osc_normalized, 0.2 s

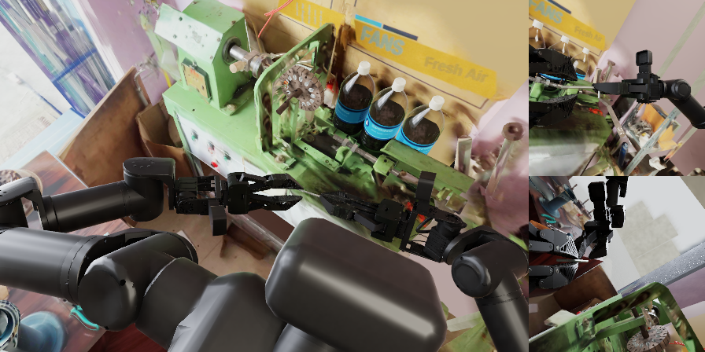R 355 83 347, -3 98 -19, 87 -7 -49, 6. L 345 143 340, 56 -82 -14, -49 -19 -85, 23. Camera -17 32 1067, 43 24 -87, 49 -87 0

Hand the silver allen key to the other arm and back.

[0.000, 0.000, 0.000, 0.000, 0.000, 0.000, 1.00, -0.014, 0.031, 0.003, -0.026, -0.004, -0.042, 0.50]
